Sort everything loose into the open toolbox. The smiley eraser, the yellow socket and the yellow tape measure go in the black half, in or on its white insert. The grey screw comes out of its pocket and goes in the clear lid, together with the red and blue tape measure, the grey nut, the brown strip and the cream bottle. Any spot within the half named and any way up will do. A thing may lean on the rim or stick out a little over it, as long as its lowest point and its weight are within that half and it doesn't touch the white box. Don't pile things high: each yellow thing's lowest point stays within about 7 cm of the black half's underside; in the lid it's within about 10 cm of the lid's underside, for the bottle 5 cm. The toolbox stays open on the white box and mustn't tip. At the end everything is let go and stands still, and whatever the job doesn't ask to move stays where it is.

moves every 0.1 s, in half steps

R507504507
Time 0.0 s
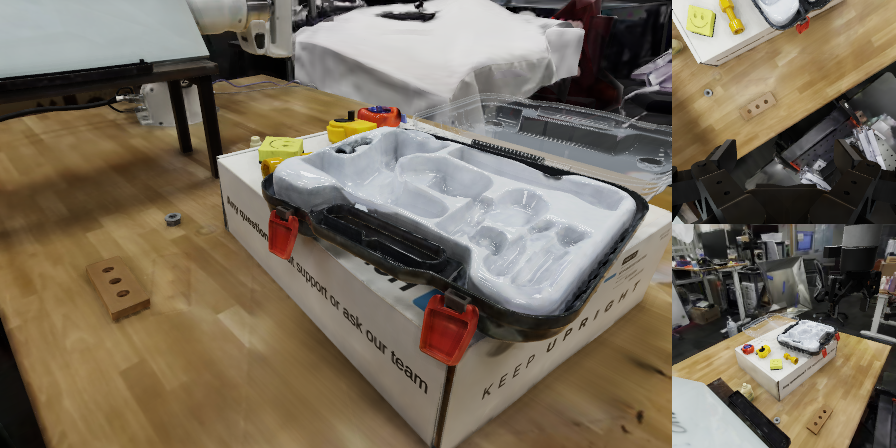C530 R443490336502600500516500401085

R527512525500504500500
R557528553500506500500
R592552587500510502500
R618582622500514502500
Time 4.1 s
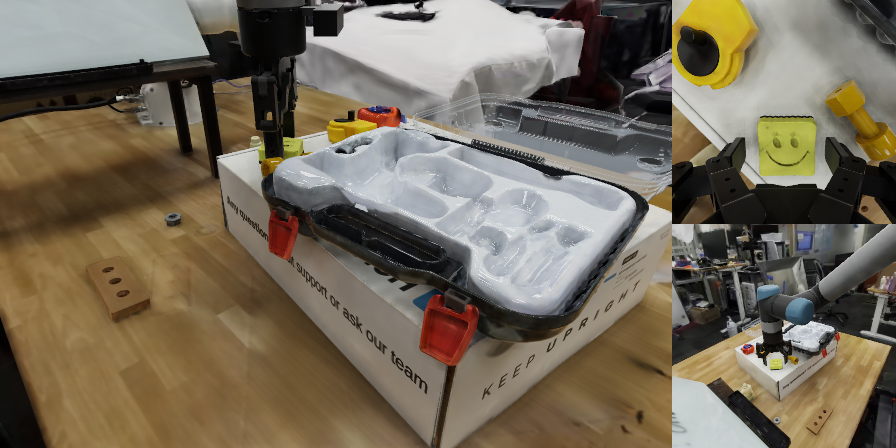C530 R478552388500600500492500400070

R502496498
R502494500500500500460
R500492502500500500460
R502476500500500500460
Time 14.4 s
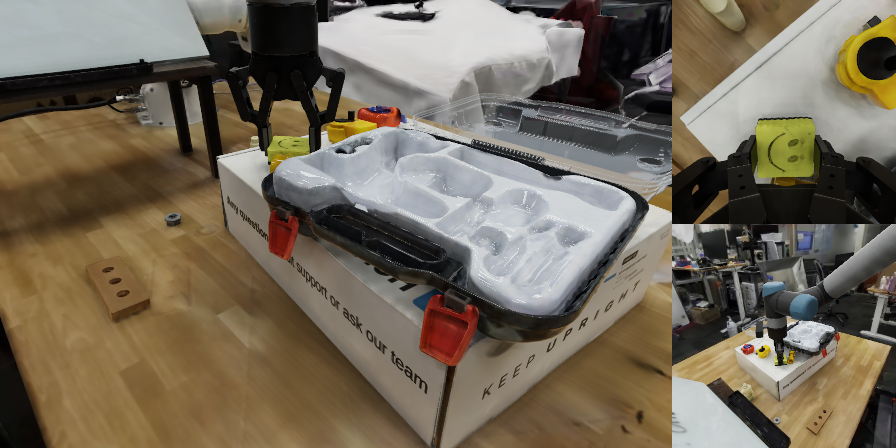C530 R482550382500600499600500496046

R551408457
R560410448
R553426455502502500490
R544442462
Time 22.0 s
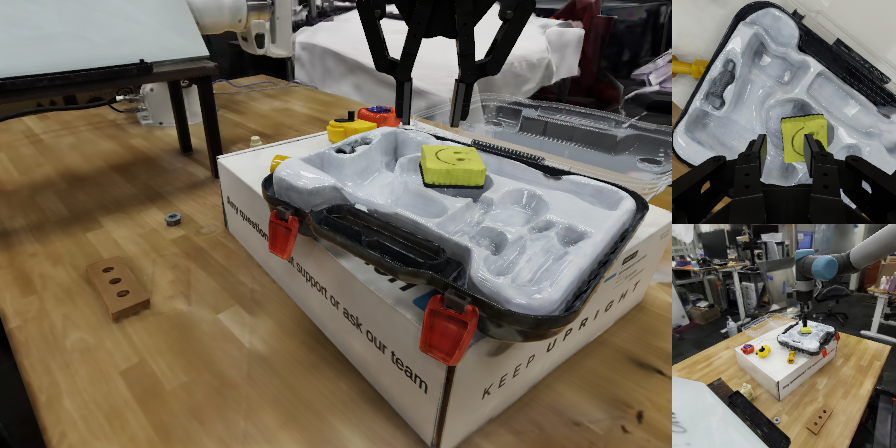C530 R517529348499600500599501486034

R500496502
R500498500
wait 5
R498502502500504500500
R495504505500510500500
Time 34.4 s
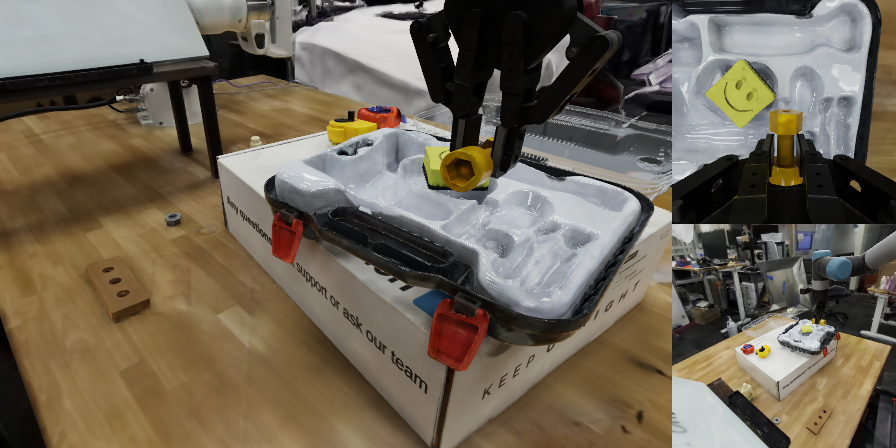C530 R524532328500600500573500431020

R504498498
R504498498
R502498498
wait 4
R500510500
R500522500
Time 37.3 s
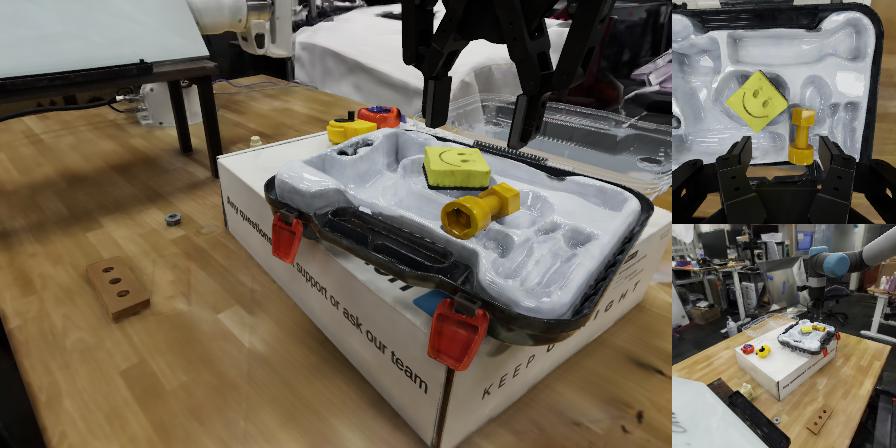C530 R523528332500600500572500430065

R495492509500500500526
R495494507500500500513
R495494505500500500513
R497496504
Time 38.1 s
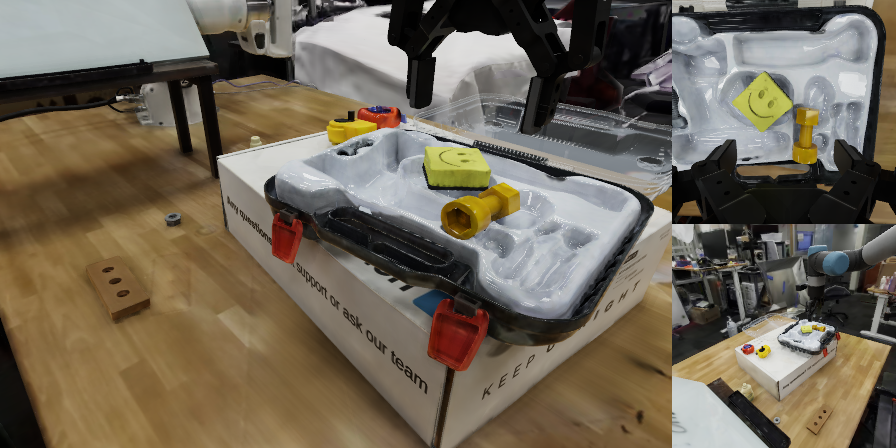C530 R522527334500600500572500430085

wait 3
R500504516
R496510565500504500500
R485520635500508500500
R468532710500512500500
R442544773500516500500
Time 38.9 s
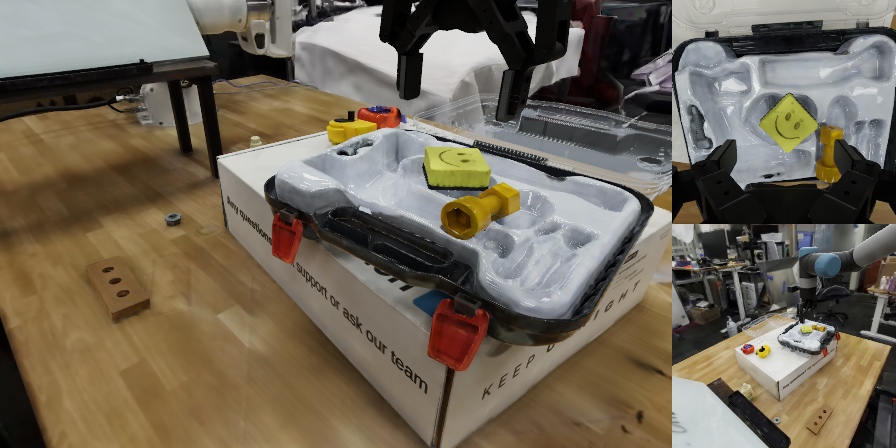C530 R521528347500600500570500428085

R446538731500512500500
R423544752500514500500
R405548752500514500500
R420540698500512500500
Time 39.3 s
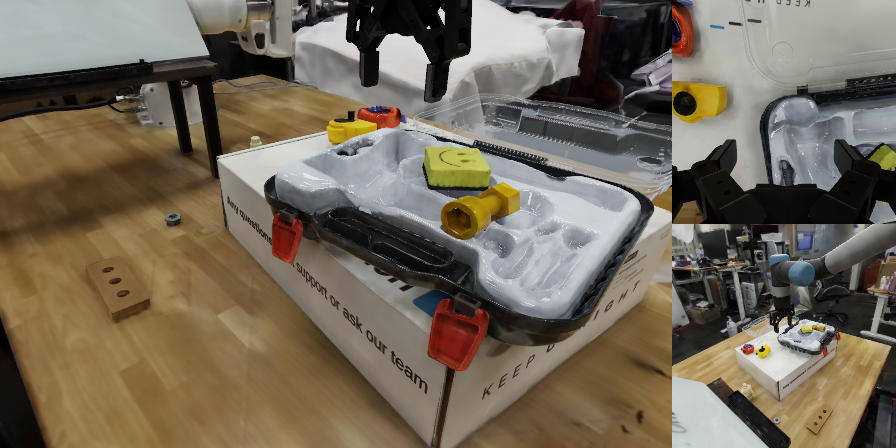C530 R514532373500600500566500425085

R413542686500510500500
R428536646500508500500
R447528603
R466520565
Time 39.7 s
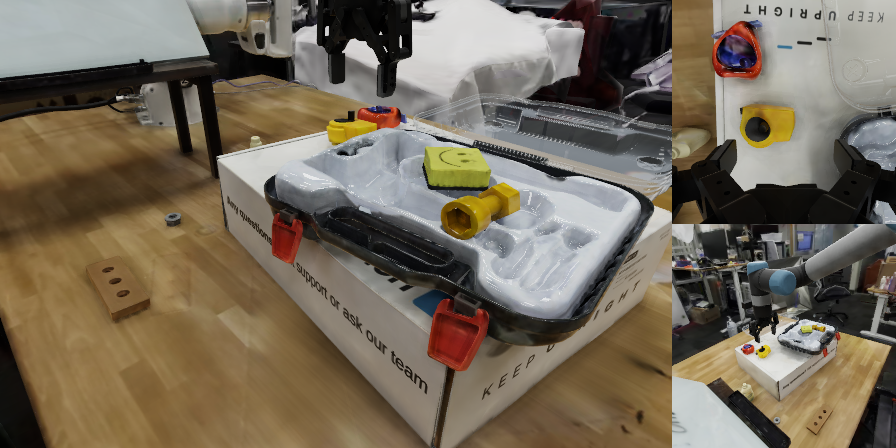C530 R503536396500600500563500422085

R482514536
R492510517
R497508508
R499508504
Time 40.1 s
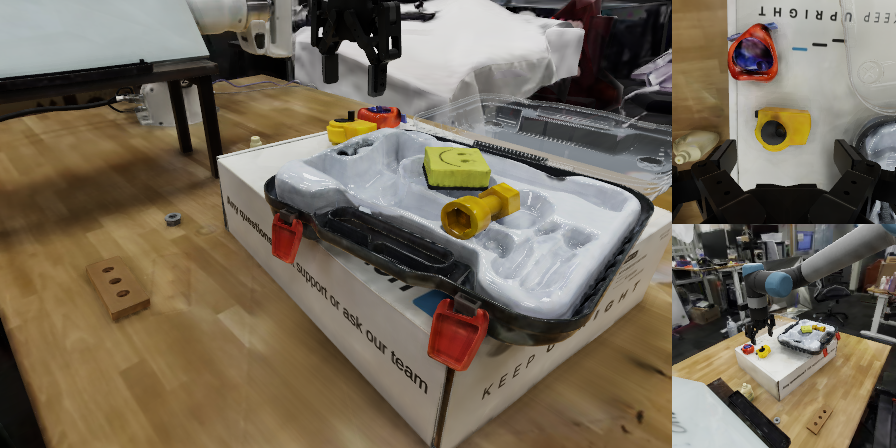C530 R501537399500600500562500422085

R500506502
R500506502
hold
hold
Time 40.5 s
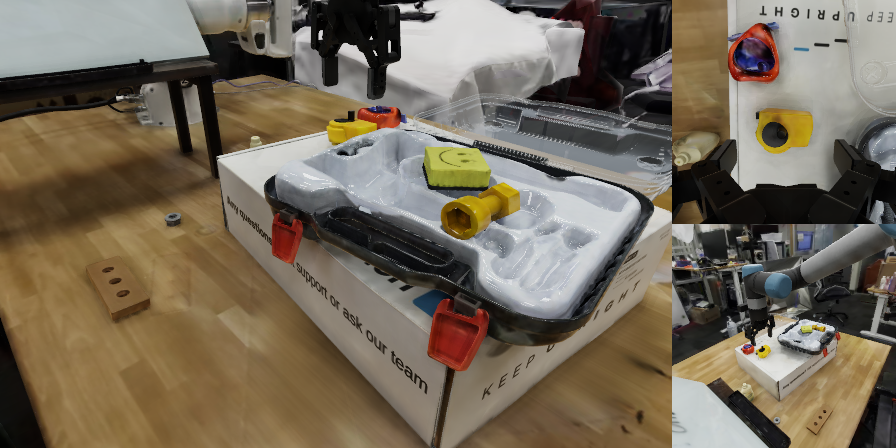C530 R501538399500600500562500422085

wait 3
R500510500
R500522500500502500500
R498534500
R496540500500504502500
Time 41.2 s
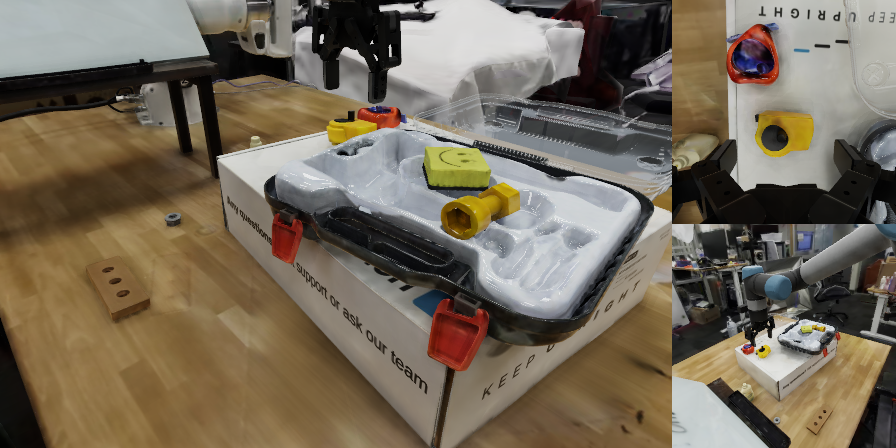C530 R502540399501600500562500421085

R496546500
R496548499
R496552499
R496554499
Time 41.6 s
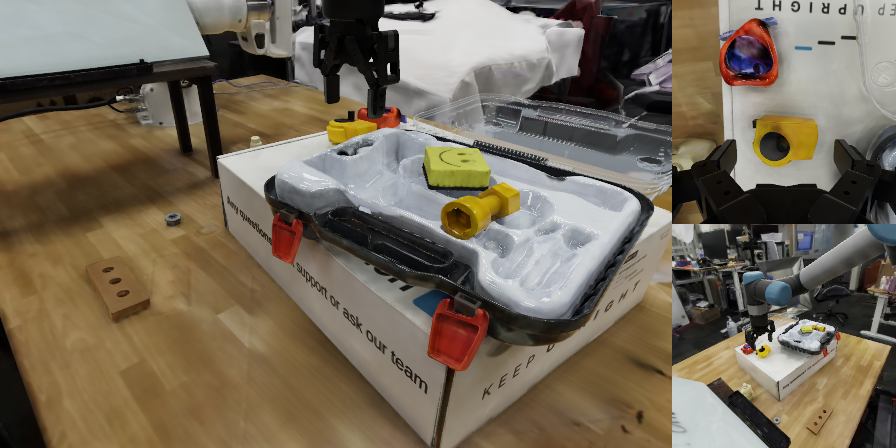C530 R502545400500600500561500421085

R496554499
R496546499
R496540499
R496536497
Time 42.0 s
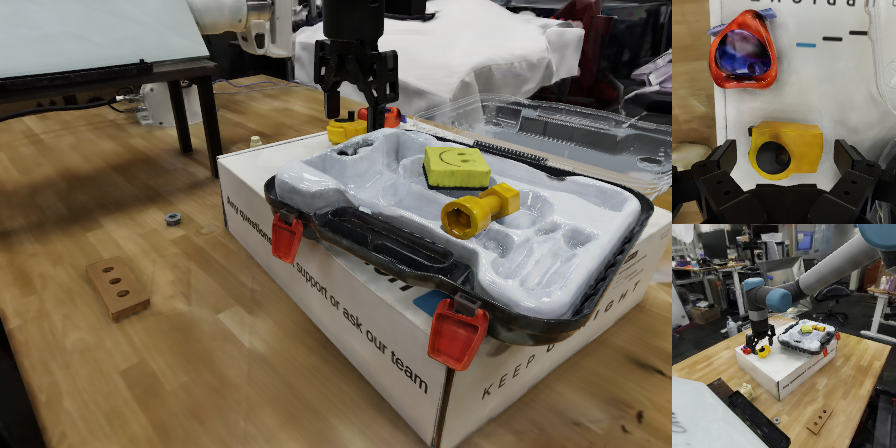C530 R502550400500600500561500421085

R496528497
R496522497
R496514499
R496510499
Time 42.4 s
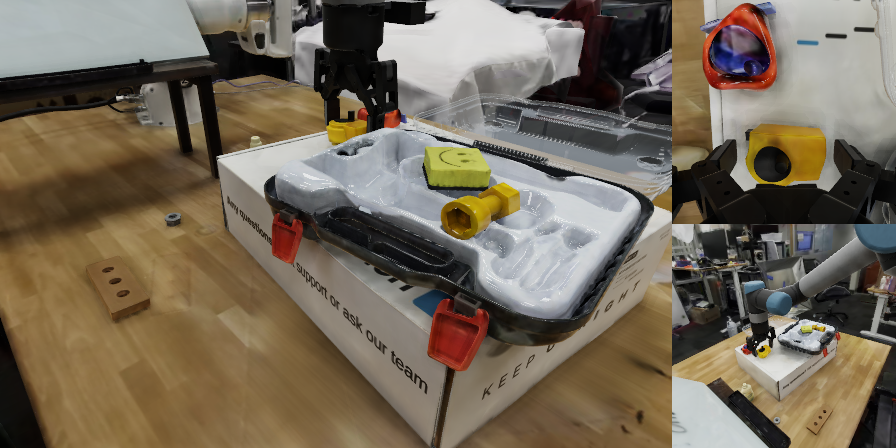C530 R502552400500600500561500421085

R498506498498500500460
R498504500500500500460
R498502500500500500460
hold
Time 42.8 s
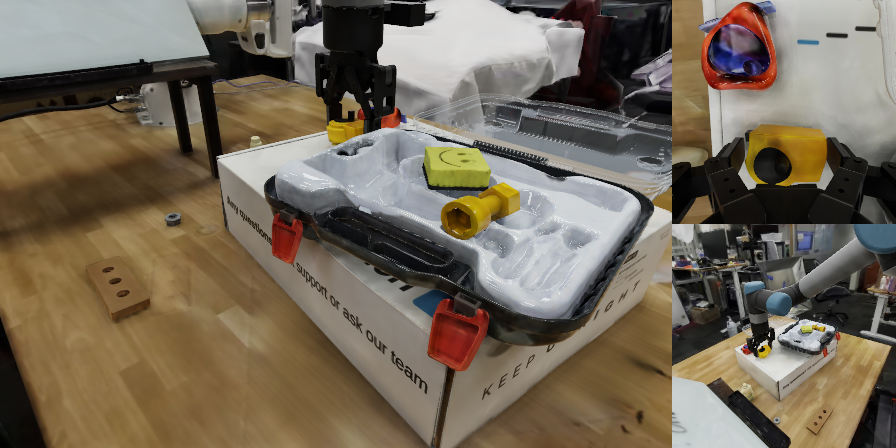C530 R502553400500600500561500421072

R498498500500500500460
R498496498500500500460
R498482498500500500460
R500466498500500500460
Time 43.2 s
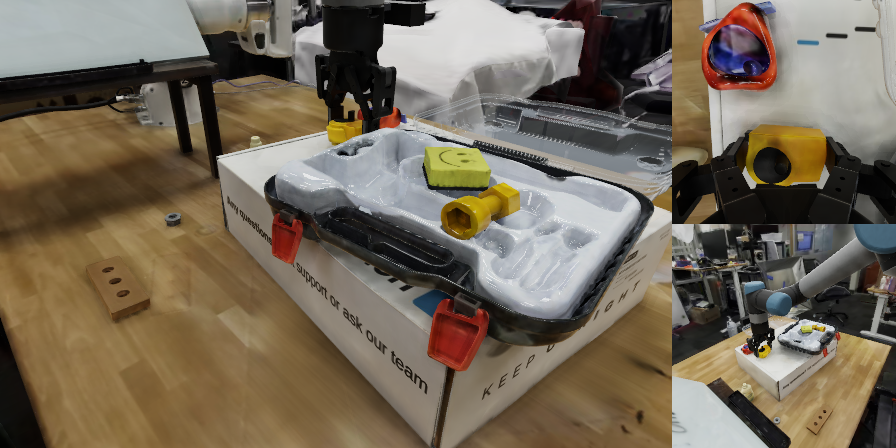C530 R501553400500600500561500421065

R511440478
R523414461500498500490
R544396432500494500490
R561388406500492500490
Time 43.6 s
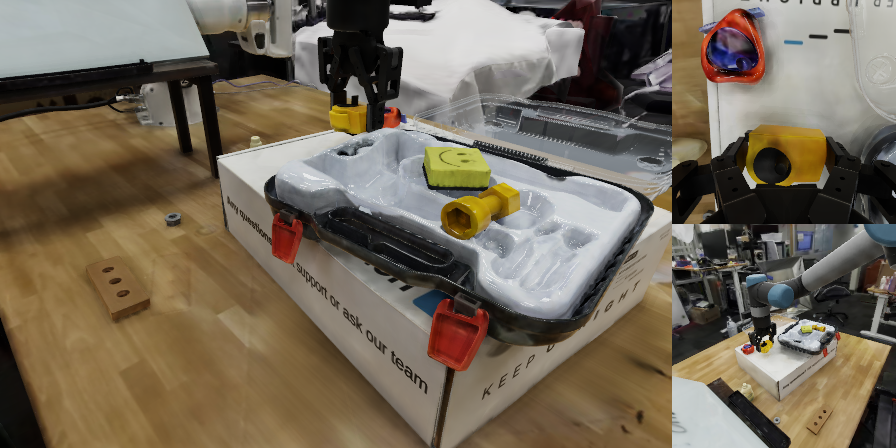C530 R503545396499600500561500421065

R573384388500490500490
R561406408500492500490
R564406401502492498490
R557416410502492498490
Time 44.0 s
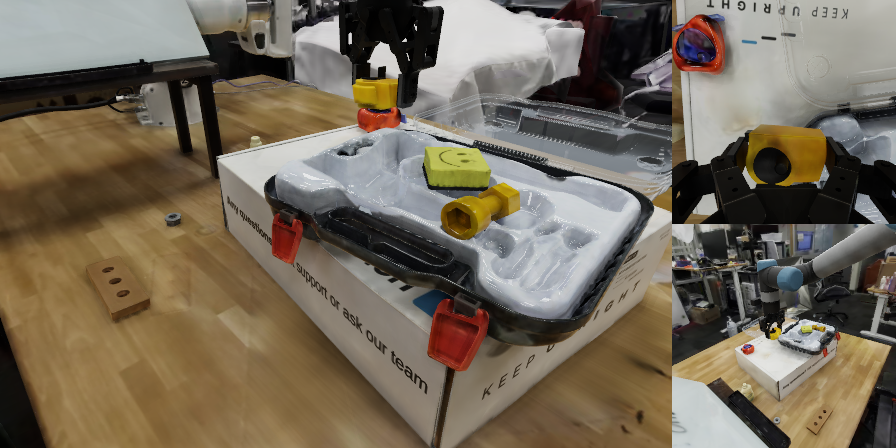C530 R511535384499600499564500424065

R556418414502492498490
R546432430502494498490
R536446447
R524460465
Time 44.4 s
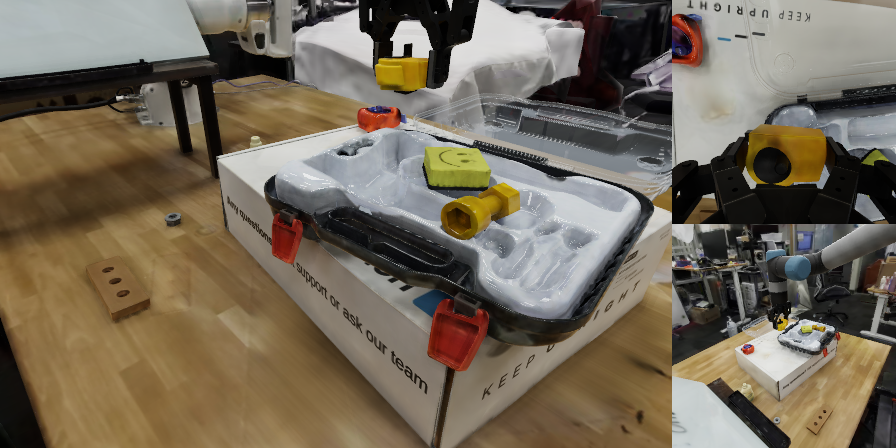C530 R516528376499600500567500425065

R515472478
R509478489
R507482493
R505484495
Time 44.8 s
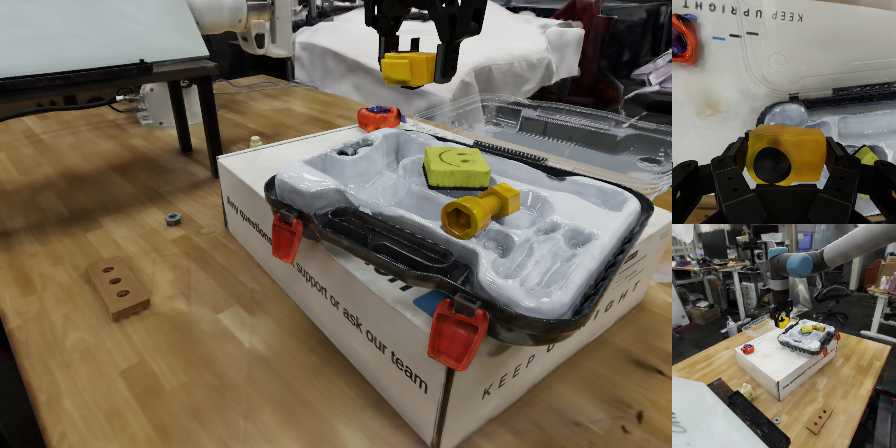C530 R517526374499600500567500426065

R504486498
R504486498
R502490498
R502494500
